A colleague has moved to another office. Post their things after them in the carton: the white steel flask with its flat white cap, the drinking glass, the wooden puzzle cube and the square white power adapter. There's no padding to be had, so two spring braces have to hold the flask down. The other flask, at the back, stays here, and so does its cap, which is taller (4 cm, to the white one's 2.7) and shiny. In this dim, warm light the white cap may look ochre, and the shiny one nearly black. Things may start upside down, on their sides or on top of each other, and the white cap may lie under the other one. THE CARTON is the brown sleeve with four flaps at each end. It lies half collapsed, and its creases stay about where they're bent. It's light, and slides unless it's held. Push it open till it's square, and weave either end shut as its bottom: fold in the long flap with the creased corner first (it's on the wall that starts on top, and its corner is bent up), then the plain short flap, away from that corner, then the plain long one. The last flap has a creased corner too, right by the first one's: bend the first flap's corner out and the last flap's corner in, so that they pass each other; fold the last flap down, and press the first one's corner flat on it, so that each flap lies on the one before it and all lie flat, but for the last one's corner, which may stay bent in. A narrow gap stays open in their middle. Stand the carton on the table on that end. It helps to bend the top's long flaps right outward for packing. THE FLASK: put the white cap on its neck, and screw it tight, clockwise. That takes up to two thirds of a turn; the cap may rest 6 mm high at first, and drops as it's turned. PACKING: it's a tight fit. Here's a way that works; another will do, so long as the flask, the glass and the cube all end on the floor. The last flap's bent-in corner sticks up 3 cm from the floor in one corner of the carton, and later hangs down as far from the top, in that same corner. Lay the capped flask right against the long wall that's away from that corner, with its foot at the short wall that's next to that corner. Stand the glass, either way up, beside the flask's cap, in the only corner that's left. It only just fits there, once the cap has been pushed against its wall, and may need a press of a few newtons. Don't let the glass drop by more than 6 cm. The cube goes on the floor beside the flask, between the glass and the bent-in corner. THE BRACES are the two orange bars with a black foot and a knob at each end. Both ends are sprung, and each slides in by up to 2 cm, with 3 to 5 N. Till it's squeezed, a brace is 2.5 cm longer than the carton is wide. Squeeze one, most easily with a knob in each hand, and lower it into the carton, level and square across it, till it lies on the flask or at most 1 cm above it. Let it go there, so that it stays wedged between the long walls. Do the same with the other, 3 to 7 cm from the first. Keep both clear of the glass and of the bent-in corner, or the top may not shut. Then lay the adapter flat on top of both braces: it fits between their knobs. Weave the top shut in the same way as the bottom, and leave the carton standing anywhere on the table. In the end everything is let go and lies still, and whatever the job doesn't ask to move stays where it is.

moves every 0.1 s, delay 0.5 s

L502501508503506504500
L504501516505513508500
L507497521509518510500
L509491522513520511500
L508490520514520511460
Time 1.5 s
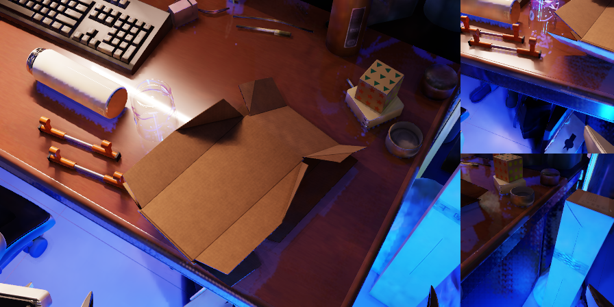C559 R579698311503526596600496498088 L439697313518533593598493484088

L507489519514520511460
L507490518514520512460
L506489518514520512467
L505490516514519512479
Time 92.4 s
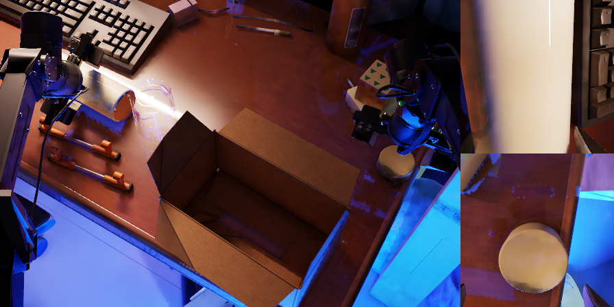C559 R566707370507598516590501457083 L431713414511584553546449572074

L500505498
L500506498
L500504498
L500505498
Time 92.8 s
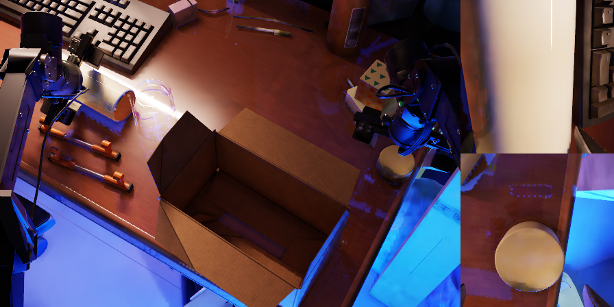C559 R567707370508598516591500458083 L431713414511585552546449573074

L500506497
L500505498
L500505498
L500505498
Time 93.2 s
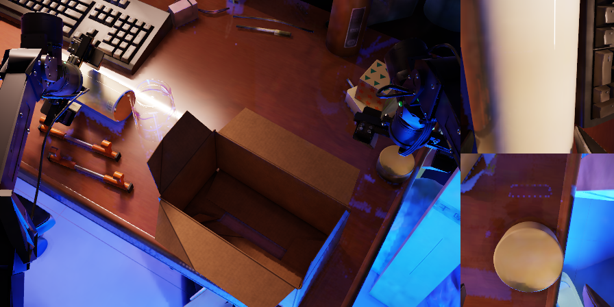C559 R567708370508598515591499458083 L431713414511585552546449573074

L500505498
L500505498
L500504498
L500504499
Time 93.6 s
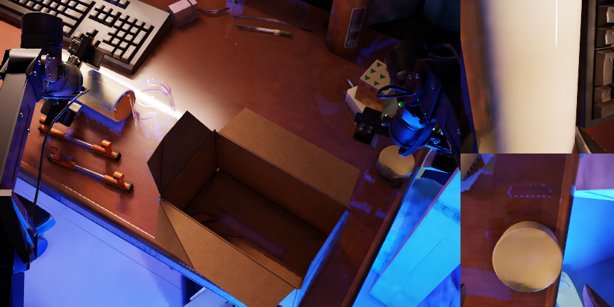C559 R567708370508599515591499458083 L431713414511585552546449573074

L500504499
L500504498
L500506497
L500505498
L500503499
L500505498
L500507497
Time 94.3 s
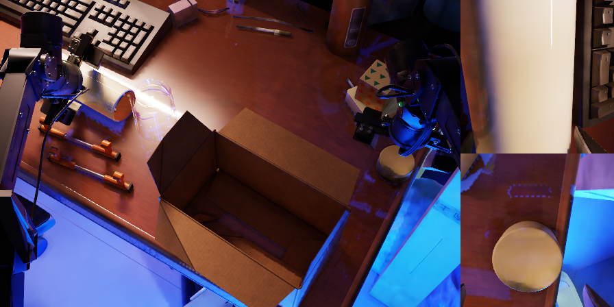C559 R567708370508599515591499458083 L431713414511585552546449573074

L500508497
L500506497
L500506497
L500505498
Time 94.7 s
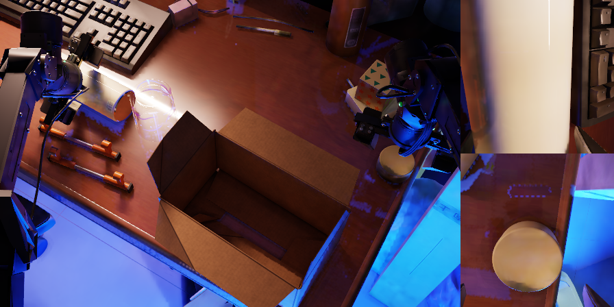C559 R567708370508599515591499458083 L431713414511584553546449573074

L500503499
L500503499
L500503499
L500504498
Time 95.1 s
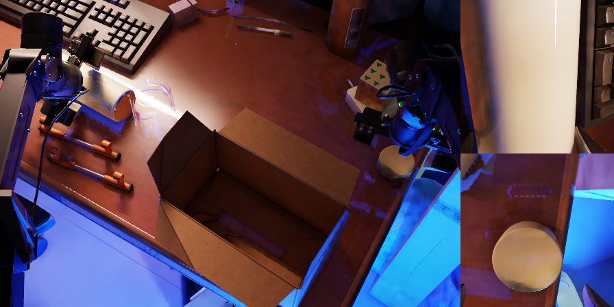C559 R567708370508599515591499458083 L431714414511585552546450573074

L500505498
L500505498
L500503499
L500504498
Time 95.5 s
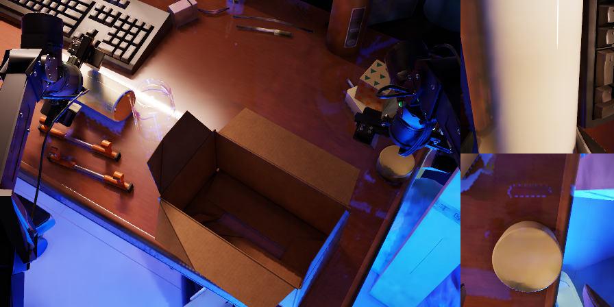C559 R567708370508599515591499458083 L431714414511585552546450573074

L500506497
L500506497
L500503499
L500503498
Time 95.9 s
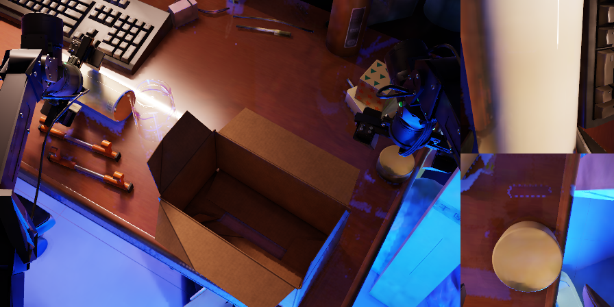C559 R567708370508599515591499458083 L431713414511585552546449573074

L500505498
L500507497
L500505498
L500504498
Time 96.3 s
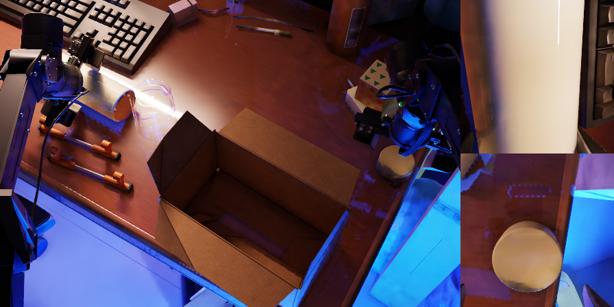C559 R567708370508599515591499458083 L431714414511585552546449573074

L500504498
L500504498
R502509503501501500500 L500506500
R504519506 L501507503
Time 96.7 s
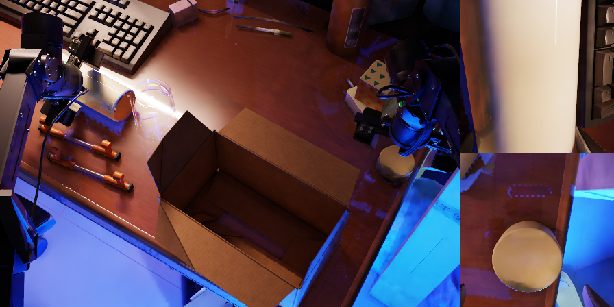C559 R567708370508599515591499458083 L431714414511585552546450573074

R503523509 L501510503
R502523509 L501516500497500500500
R501519506 L501514498497500500500
R500514505 L501509497
R500507505501500501460 L501507497
R500504503501500501460 L501506498
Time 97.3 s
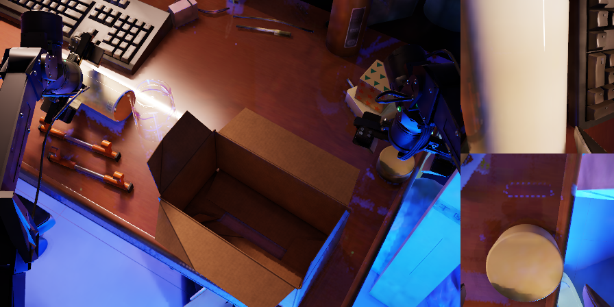C559 R568712370508599515590499457083 L431713415511584553546448572074

R499502502500500501460 L501504499
R499502502500500500460 L501504499
R499502501500500500460 L501506498
R499502502500500500460 L501509496
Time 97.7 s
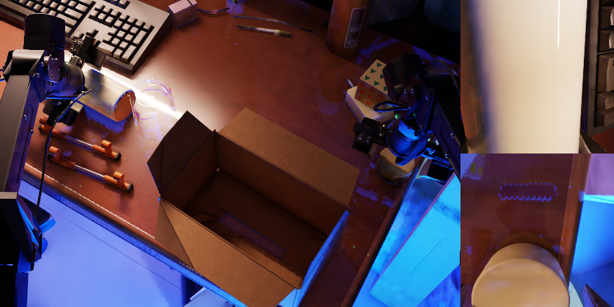C559 R569718371509598515590499457077 L431716415511585552546449573074

R499502502 L500510496497500500460
R499502502 L500508497498500500460
R499502502 L500506497498500500460
R499502502 L500506498498500500460
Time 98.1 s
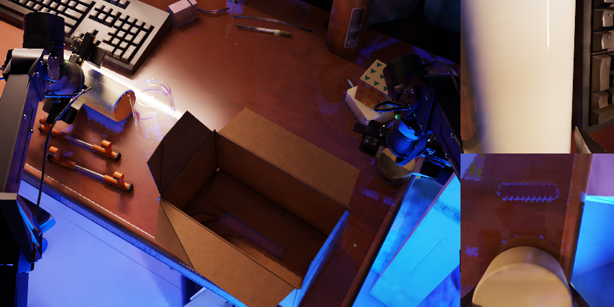C559 R569718372508598515590499457060 L431714416511584553546448572074

R499502502 L500506498498500500460
R499501501 L500506498
R499501502 L500506498
R500494498 L500506498
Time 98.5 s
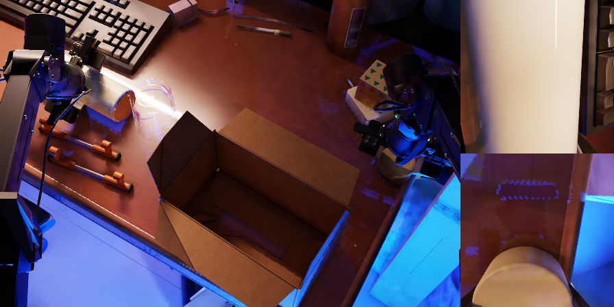C559 R569718372508599515590499457060 L431715416511584552546449573065

R500487495 L500506498
R500482492 L500499495
R501476490 L500492493
R500482493 L500487491
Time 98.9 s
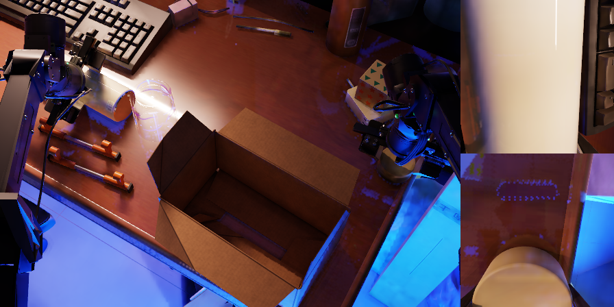C559 R569718372508599515590499457060 L431715416511585552546449573065

R500490495 L500484493
R500494497 L500483496
R500494497 L500487498
R500494498 L500489498
R500494498 L500489498
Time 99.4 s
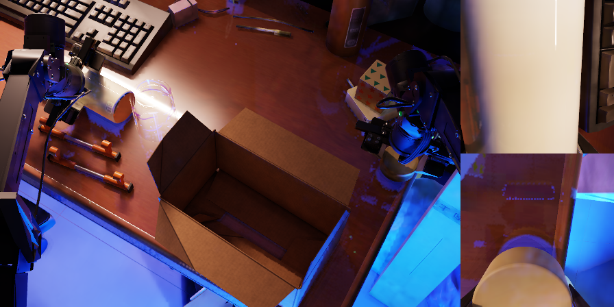C559 R569714370508598515590499457060 L431715414511586551546451574065

R500494498 L500488498
R500494498 L500487498
R500494498 L500487498
R500494498 L500490499
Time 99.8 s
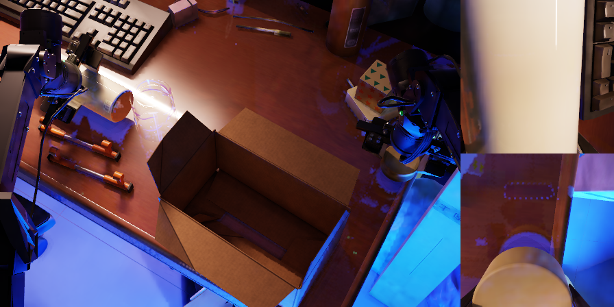C559 R569713370508599515590499457060 L431712412511586550546451574065

R500494498 L499493500
R500494498 L500493501
R500495498 L499493501
R500497499 L499493501
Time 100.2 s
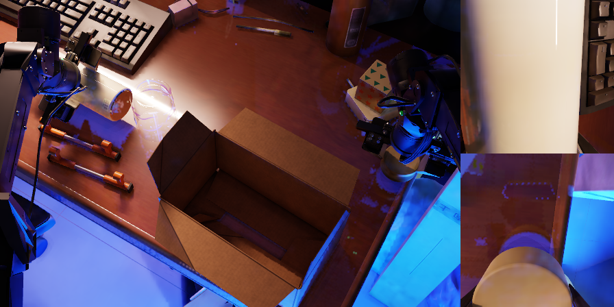C559 R569713370508599515590499457060 L431709411511586550546451574065

L499493501
L499493501
L500494501
L499494502
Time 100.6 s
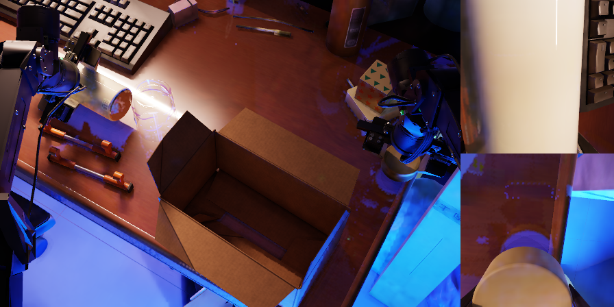C559 R569712369508599515590499457060 L431709411511586549546452574065

L499494503
L499493503
L499497501
hold
hold
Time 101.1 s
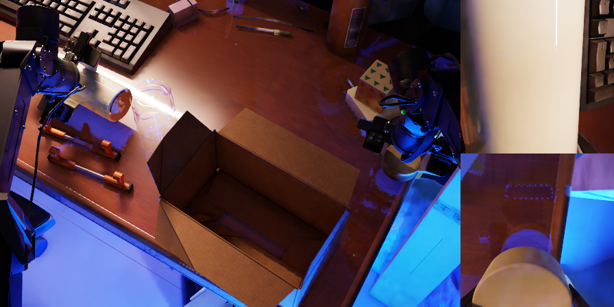C559 R569712369508598515590499457060 L431709410511586549546452574065

L499495502
L500495502
L499495502
L499494502
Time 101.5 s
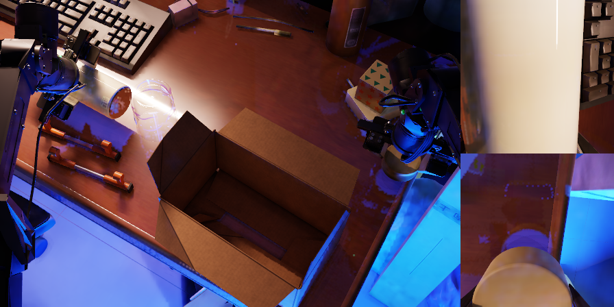C559 R569712369508598515590499457060 L431708411511586550546451574065

L499495502
L500495502
L500495502
L499495502
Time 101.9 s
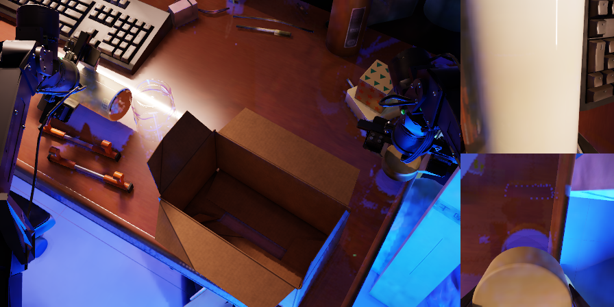C559 R569712369508598515590499457060 L431708411511586549546452574065

L499495502
L499495502
L500496502
L500497501
L500497501
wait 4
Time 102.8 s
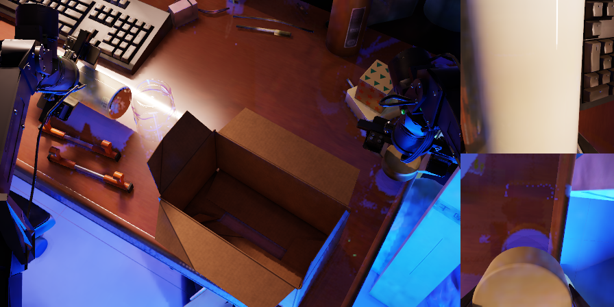C559 R569712369508598515590499457060 L431707411511586550546451574065

hold
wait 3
R501486500504493497490 L499485493505505503490
R503472500508487494490 L497469486511510506490
R504461502511483492490 L498452486517513509490
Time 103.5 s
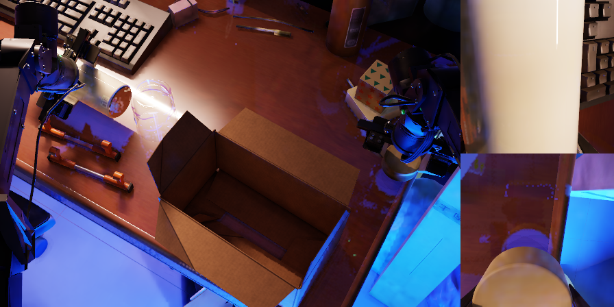C559 R569712369508598515590499457060 L431707411511585551546450573065

R504461503512482491490 L498444492521514510490
R504465501510482490490 L502451489519515510490
R503465501510481489490 L505459486516516510490
R502464501510481489490 L507460486516515511490
R502464500510482489490 L508459486517515511490
R501465499510482488490 L511460486517515511490
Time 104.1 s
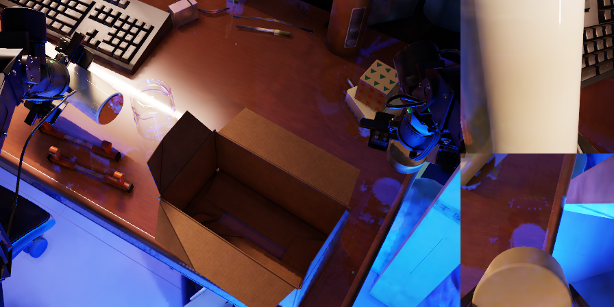C559 R570701368511596525596497471060 L430697405510581558557447563065

R500466498509482488490 L514462487517516512490
R498466498509482488490 L516465487517516512490
R497467497509482488490 L517466487517515512490
R496468496509482488490 L520467487516515512490
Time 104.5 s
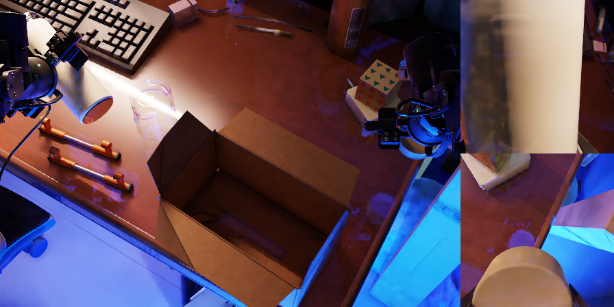C559 R570688367514591538599488493060 L431682399513570570573446541065

R495469496509482488490 L521468487516515512490
R493470495509482487490 L523471487516516512490
R492471495509482487490 L524473487517516512490
R491472494508482488490 L525475488517515513490
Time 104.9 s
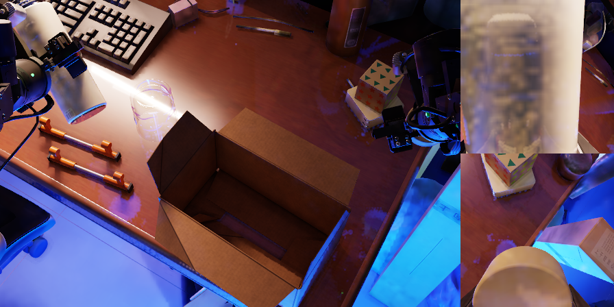C559 R570675365515585551596475513060 L435669392517559579585451518065

R491473493508483488490 L526475488517515513490
R489475492508483488490 L527477488516515513490
R488476492509482488490 L529479488516515513490
R487478492509482488490 L529481489516515513490
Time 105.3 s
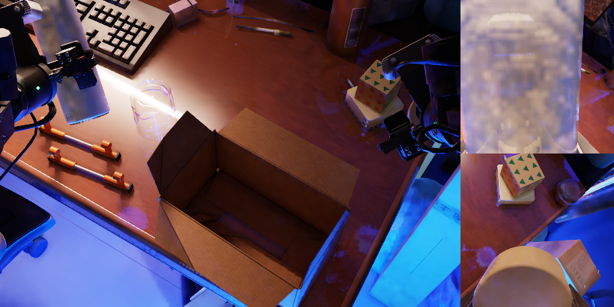C559 R567664361513578561586460532060 L443660386525548584592462494065

R486479491509482488490 L529483489516515513490
R483481490509482489490 L530484489516515512490
R483482490509482489490 L530486489516515513490
R481483490509482489490 L531487490517515513490
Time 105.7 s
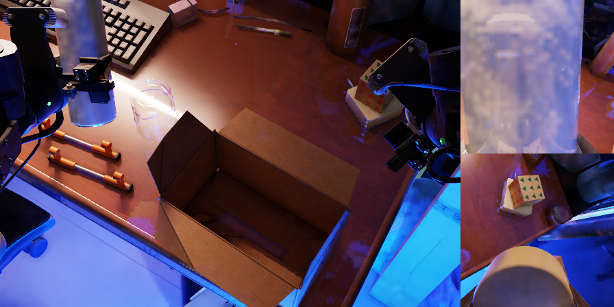C559 R564655357509571570570446546060 L452653381533539586594479473065

R481484490509482489490 L531489490517515513490
R480486490509481490490 L531490490516515512490
R480488489509481490490 L531491490516515512490
R479489489509482490490 L530493490516514512490
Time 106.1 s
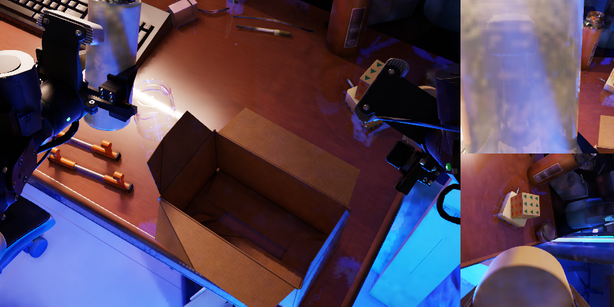C559 R559648352501564577550433555060 L462649376544531584589499454065

R479490489509482490490 L530495490517515512490
R479491490510482490490 L530496491517515512490
R478492490510481490490 L530497491516515512490
R478493490511481490490 L528500493516515512490
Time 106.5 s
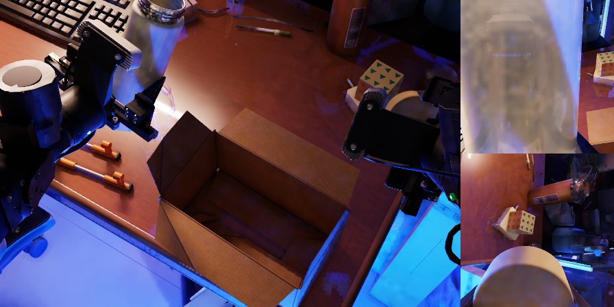C559 R552643346491558581527423558060 L473647371554525580578521441065

R478493489511482491490 L528503492515515512490
R478494489511482491490 L527502493516516512490
R478495490511482491490 L525502493516516511490
R478497491511482491490 L524502494517516511490
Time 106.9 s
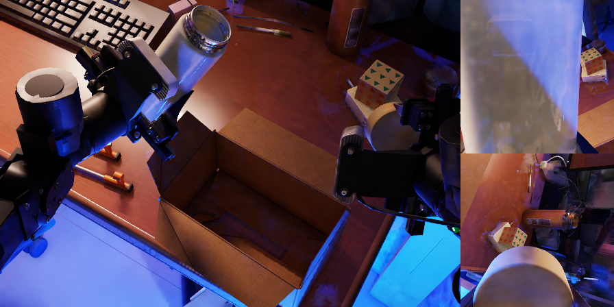C559 R545641340480553583503416554060 L483646367565521573562542434065

R478497491511482491490 L523503493517516510490
R478498492512482491490 L522504494517516510490
R479499492512482491490 L520505494516516510490
R481499494512482491490 L517505494516516509490
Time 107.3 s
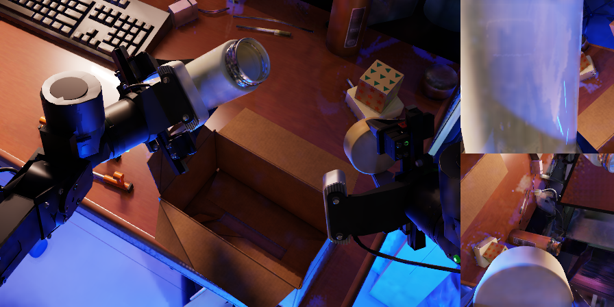C559 R538640335467547582481412543060 L493649364574521564541560432065

R483499496511484492490 L514506494514515508490
R486498498508488495490 L510506495510512506490
R489499500508489495490 L508506495509511506490
R489499501508489495490 L507506495510512505490
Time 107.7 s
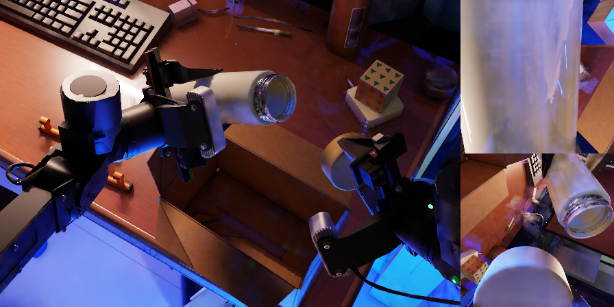C559 R531641330455544578461412527060 L500652361582522553520576438065

R489500501508488494490 L506507495510512505490
R492498502506492497490 L504505497507509503490
R493501504506491495490 L503501498503505501490
R493502507508489493490 L502499498502503500490
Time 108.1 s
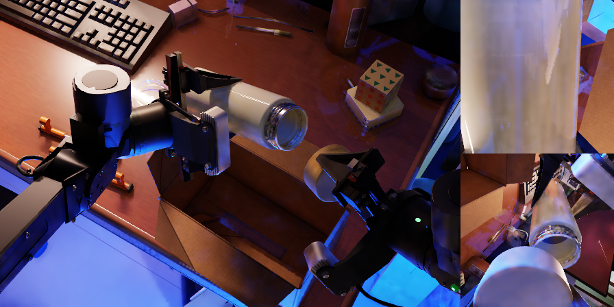C559 R526642328445542573449415511060 L504655359587523543503585448065

R493502507508490493490 L502499498
R494498505506494497490 L502499498
R496495504503497500490 L502499498
R497495504 L502499498
